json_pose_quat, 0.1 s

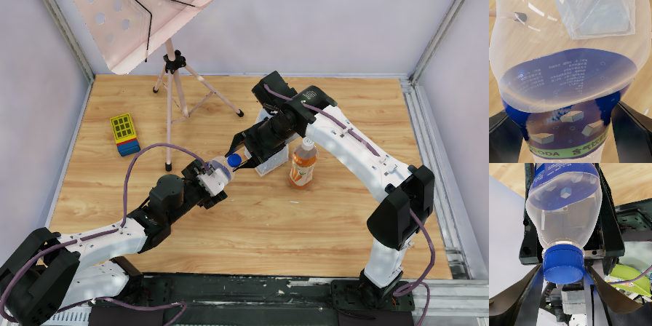R 259 36 247, 5 53 -85, -74 -55 -38, 29. L 280 99 128, 74 -61 -26, -66 -61 -44, 66. Camera -164 5 960, 50 1 -86, 1 -100 -1
{"right": {"position": [0.259, 0.036, 0.247], "rotation": [0.259, -0.876, 0.396, 0.090], "gripper": 0.029}, "left": {"position": [0.280, 0.099, 0.128], "rotation": [0.067, 0.664, -0.435, 0.604], "gripper": 0.066}}

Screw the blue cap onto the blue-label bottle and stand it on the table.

{"right": {"position": [0.262, 0.034, 0.249], "rotation": [0.263, -0.877, 0.393, 0.082], "gripper": 0.000}, "left": {"position": [0.278, 0.099, 0.124], "rotation": [0.070, 0.668, -0.437, 0.597], "gripper": 0.025}}
